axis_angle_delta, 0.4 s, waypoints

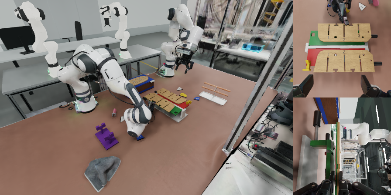R 421 -118 110, -41 91 0, -1 0 100, 9. L 435 150 312, 2 -45 -89, -100 -6 0, 85. Camera 1050 -716 775, -63 52 -58, 64 77 0

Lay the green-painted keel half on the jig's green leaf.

right position: 0.0 -0.2 -0.5; rotation: -0.78 -0.49 0.40 1.4; gripper: 0.0
left position: 0.0 0.0 0.0; rotation: -0.68 0.72 0.17 0.1
